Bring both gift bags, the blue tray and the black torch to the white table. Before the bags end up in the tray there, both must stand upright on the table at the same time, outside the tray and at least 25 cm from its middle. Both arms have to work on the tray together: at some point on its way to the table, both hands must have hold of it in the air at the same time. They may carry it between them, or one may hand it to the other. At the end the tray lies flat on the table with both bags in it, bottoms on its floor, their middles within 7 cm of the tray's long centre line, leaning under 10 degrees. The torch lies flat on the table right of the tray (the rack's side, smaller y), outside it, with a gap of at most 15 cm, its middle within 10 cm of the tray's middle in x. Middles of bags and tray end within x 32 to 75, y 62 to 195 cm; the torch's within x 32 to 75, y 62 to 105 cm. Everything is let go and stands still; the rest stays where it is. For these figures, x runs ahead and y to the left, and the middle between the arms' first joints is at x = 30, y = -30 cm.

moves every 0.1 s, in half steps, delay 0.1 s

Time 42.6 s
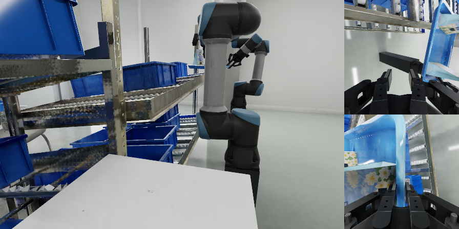C516 R612522681439572532564569467014 L560505622519574564521433571031

R525500426500470500490 L532518562
R518502446500478500490 L529522561
R516502457502482500490 L529524561
R507502478500490500490 L525522553
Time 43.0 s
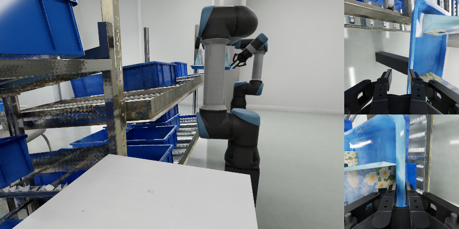C516 R616521669434572520569569479014 L565509633519573565520432571031

R503502489 L524518548
R500504498 L513510528
R502504500 L507502513
R502504500
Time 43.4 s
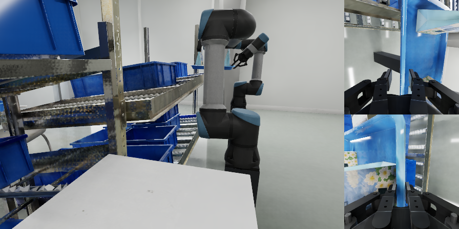C516 R617521667433572518570569481014 L569512640519573565520432571031

L500496502
L500496502
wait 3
L503512512
L506524523
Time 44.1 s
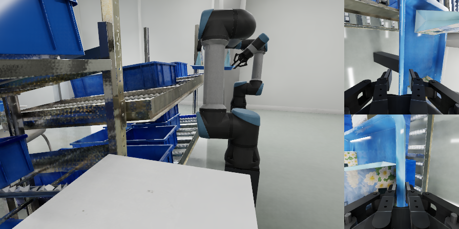C516 R617521667433572518570569481014 L569512640519573566520432570031

L507532529499500502500
L507528527
L508524523
L507524521
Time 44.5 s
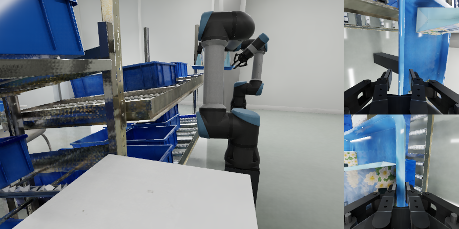C516 R617522667433572518570569481014 L570516645518574565520432571031

L506522517
L504520517
L503512512500500500469
L501506506500500500469
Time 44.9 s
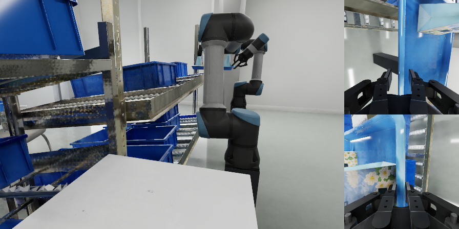C516 R617522667433572518570569481014 L571520648518574565521432571030

L500500500500500500470
L500500500500500500486
L502500500500502500488
L502500500500500500488
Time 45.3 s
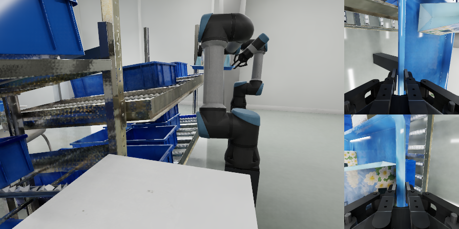C516 R617522667433572518570569481014 L571520648518574565521432571012

L500500500500500500488
hold
hold
hold
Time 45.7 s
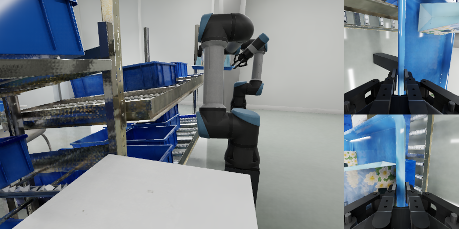C516 R617522667433572518570569481014 L571520648518574565521432571012

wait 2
R498500500500500500518
R500500500500500500518
R500500500500500500518
R500500500500502500509
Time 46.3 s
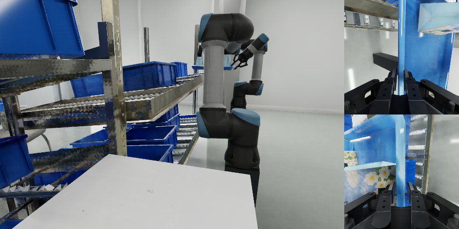C516 R617522667433572518570569481027 L571520648518574565521432571012

R511484495
R525470492
R542452488 L493500481
R548446486 L486500460
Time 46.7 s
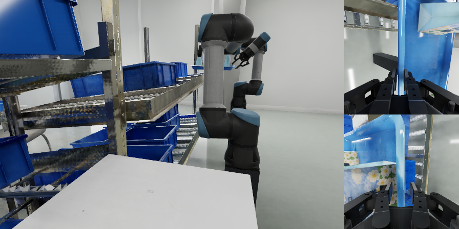C516 R620519666434572519570569481032 L571521648518574565521432571012

R544450487 L476498428
R536458489 L470496411500498500490
R519478495 L461496382500496500490
R510488498 L453496367
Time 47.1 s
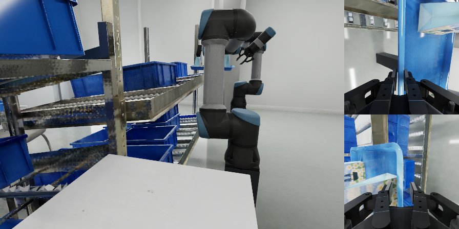C516 R627511664434572519570569480032 L567521636518574565520433571012

L450496354502496500490
L448496354502496500490
L449496352500494500490
L447496352
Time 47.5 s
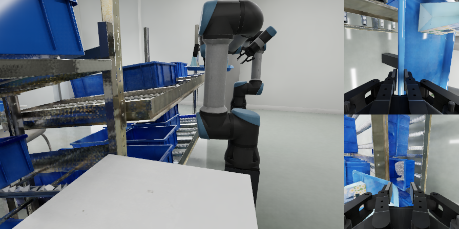C516 R628510664434572519570569481032 L558520610516574566518432571012

L449496352500496500490
L449498352502496500490
L451498349500494500490
L449500350
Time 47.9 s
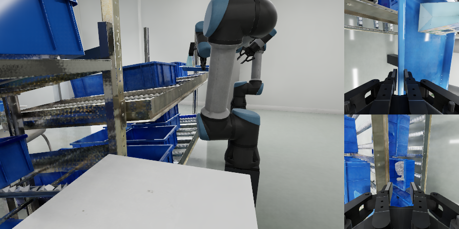C516 R628510664434572519570569481032 L549520584515573566516432572012

L449500352500496500490
L449500352500496500490
L451500351500494500490
L449500352
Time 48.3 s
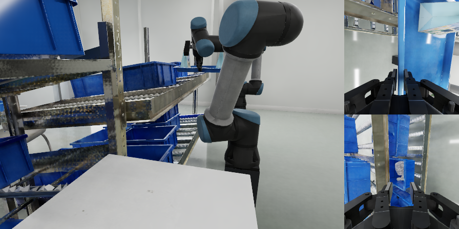C516 R628510664434572518570569481032 L539519554512574567513432572012

L451500351500496502490
L453500351500494502490
L459502349500492500490
L463504348500492500490
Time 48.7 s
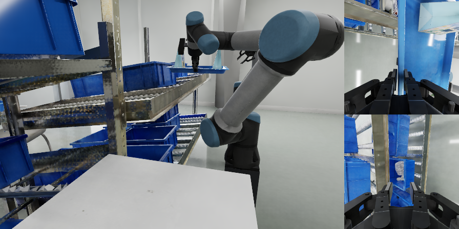C516 R628510664434572518570569480032 L531519530510573567512432572012

L469506347500490500490
L473504346500488500490
L477504347500486500490
L481504346500486500490
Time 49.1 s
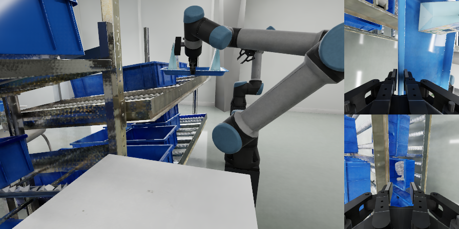C516 R628510664434572518570569480032 L525520503506574568506432573011

L487506347500484500490
L489506346500482500490
L495508347500480500490
L497508346500480500490
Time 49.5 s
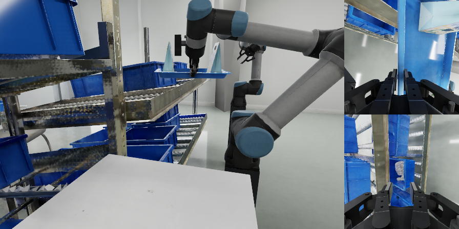C516 R628510664434572518570569480032 L523521475498574568499432574011

L504510347500478500490
L507510346500478500490
L511514345500476500490
L513514344502476500490
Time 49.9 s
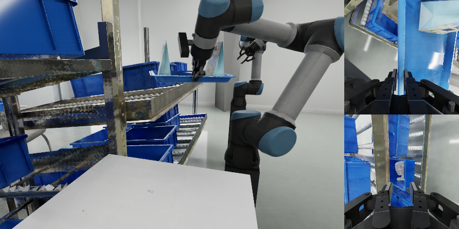C516 R628510664433572518570569480032 L523522447489574567489432573011

L509518345502474500490
L507520346500472500490
L502528347500470500490
L500532350500468500490
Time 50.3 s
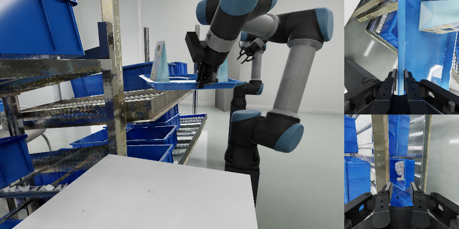C516 R628510664433572518570569480032 L524526415476573564475432569011

L492542352500466498490
L487548353500464498490
L479556355500462498490
L475560358500460500490
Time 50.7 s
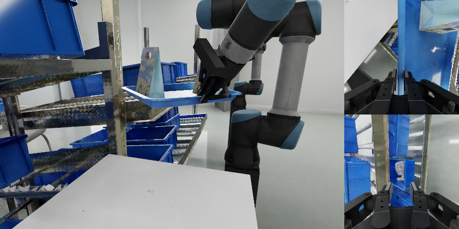C516 R628510664433572518570569480032 L522534388463574557460432562011

L469568365500458500490
L466572370502458500490
L462576378502458500490
L462576378501456498490
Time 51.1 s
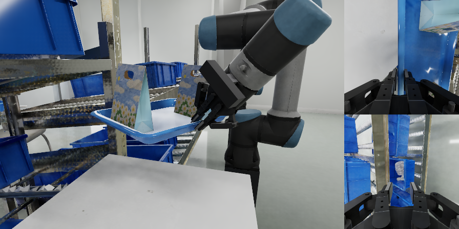C516 R628510664433572518570569480032 L517545367451574546447432552011

L460578380500456498490
L462578380501456498490
L464578385502458500490
L466574387502460500490
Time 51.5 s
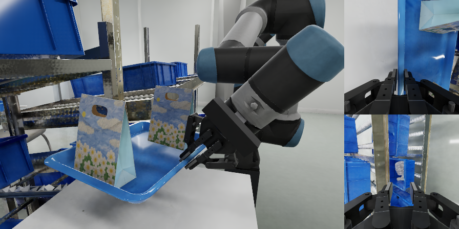C516 R628510664433572518570569480032 L509559345441574531435433536011

L470570404500466500490
L474566420500472500490
L483566449502484500490
L489566464502490500490
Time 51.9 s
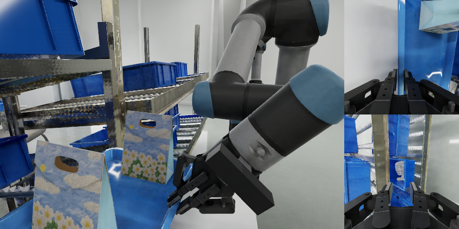C516 R628510664433572518570569480032 L504571328435574518429433522011

L495566479
L496566483
L498554490
L499542494
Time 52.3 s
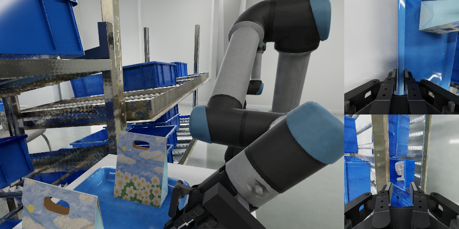C516 R628510664433572518570569480032 L502582324435574517429433520011

L501526498
L502522500
L502514501
L503510503
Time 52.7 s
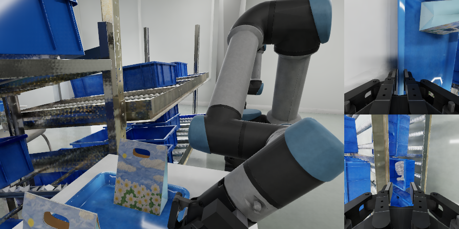C516 R628510664433572518570569480032 L502586323435574517429433520011

L503508503
L503508503
L503508503
L503508503
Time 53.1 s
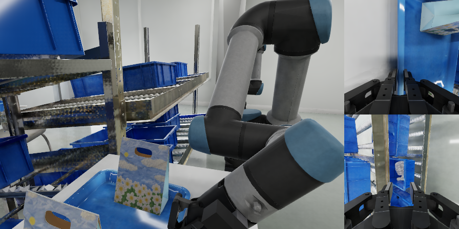C516 R628510664433572518570569480032 L502586323435574517429433520011

L503508503
L503508503
L503506503
L503506503501500498517
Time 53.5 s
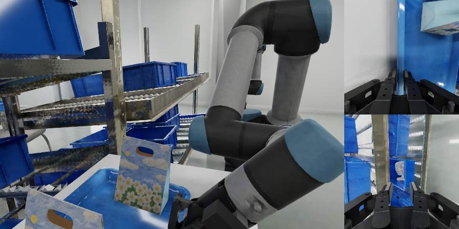C516 R628510664433572518570569480032 L502586323435574517429433520011

L503506503501500498517
L502506501501500498517
L502506501502500500507
L518484498
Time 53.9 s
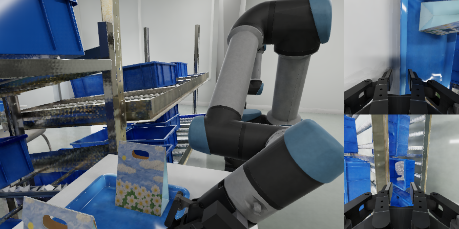C516 R628510664433572518570569480032 L502587323435574517428433520028

L535462491
L543434490493514496500
L539420492486528493500
L526404498474550488500
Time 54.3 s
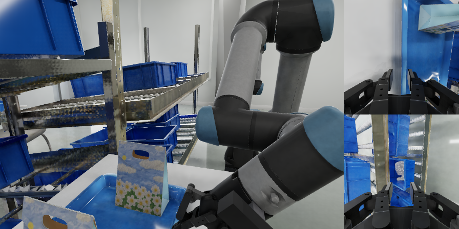C516 R628510664433572518570569480032 L508578322438576520429435527027

L517400502470562485500
L508398506465572482500
L506400509465574482500
L493408520465572482500
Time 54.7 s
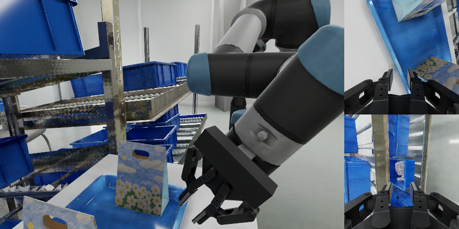C516 R628510664433572518570569480032 L511564323454585526439449560027

L481418533465572484500
L459438558467570483505
L446450573467570483505
L428464592467568483509
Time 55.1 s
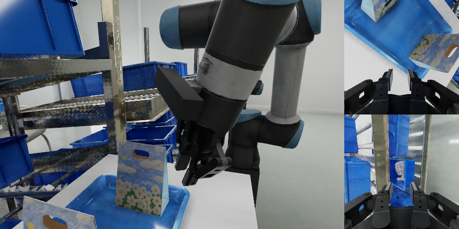C516 R628510664433572518570569480032 L507551330476594523469470590030

L420470602467568483500
L417476607467566483508
L419478604469564483505
L436482582474552488506
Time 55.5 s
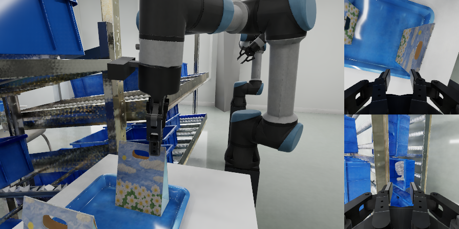C516 R628510664433572518570569480032 L493547348494599510508490599038

L451484561482540492500
L477490530491520496500
L489492513496508499500
L500496500
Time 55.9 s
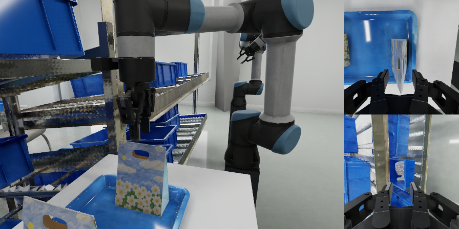C516 R628510664433572518570569480032 L485545358501600501529499596042

L500496500
L500496500
L500494500
L500496500
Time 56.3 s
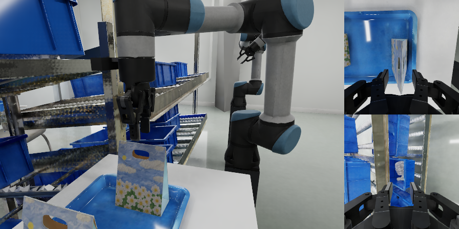C516 R628510664433572518570569480032 L485545358500600500529499596042

hold
hold
hold
L499524502500500500492
L497550505500502500492
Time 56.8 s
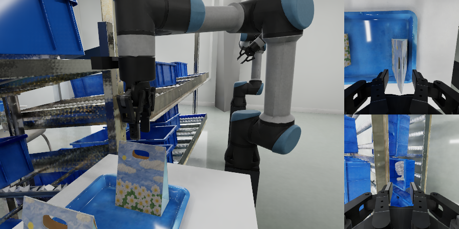C516 R628510664433572518570569480032 L485545358500600500529500596042

L497568505500502500484
L497566505500502500492
L499544502500500500466
L499522502501500498474
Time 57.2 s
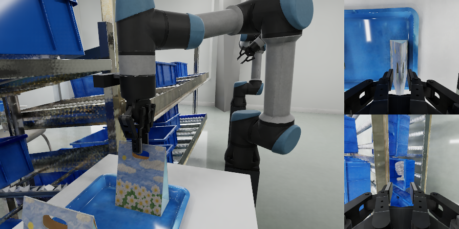C516 R628510664433572518570569480032 L484555359500600500530500595026

L498506500501500498475
L500506500501500498491
L500506500
L500506500
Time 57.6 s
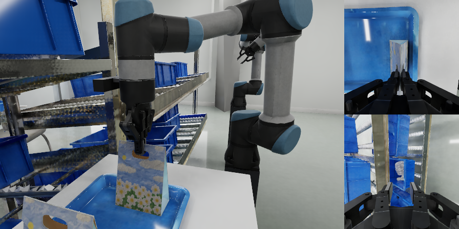C516 R628510664433572518570569480032 L484556359500600500530500595004

L500490500
L500474500
L500454500
L500444500
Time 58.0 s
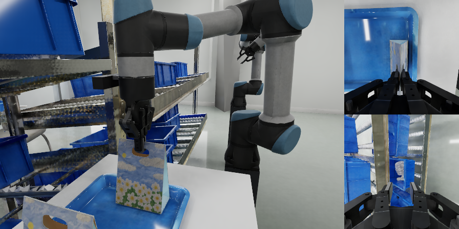C516 R628510664433572518570569480032 L484554359501600501530499595003

L500446500
L500456500
L500474500
L500486498
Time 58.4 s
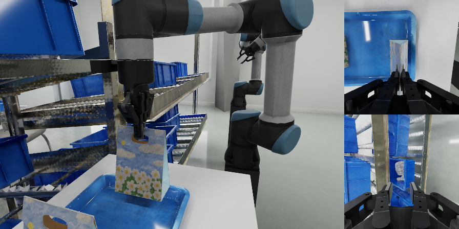C516 R628510664433572518570569480032 L484546359501600501530499595003

L500494500
L500496500
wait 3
L496498524
L489498548
L481498589
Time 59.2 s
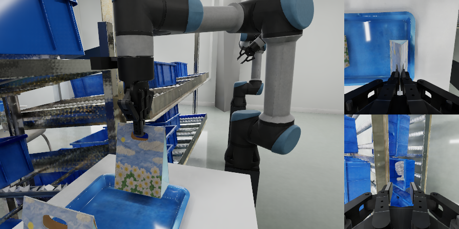C516 R628510664433572518570569480032 L484545361501600501530499595003

L476500613500498500497
L473500634500496500497
L472500637
L473504634
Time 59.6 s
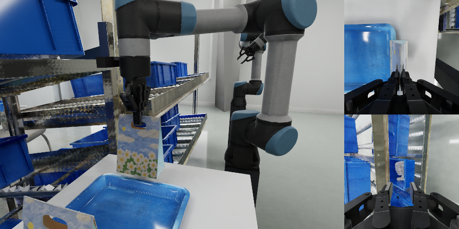C516 R628510664433572518570569480032 L479545381501600500529499596003

L474510630500498500497
L482536593
L488558559
L497566519
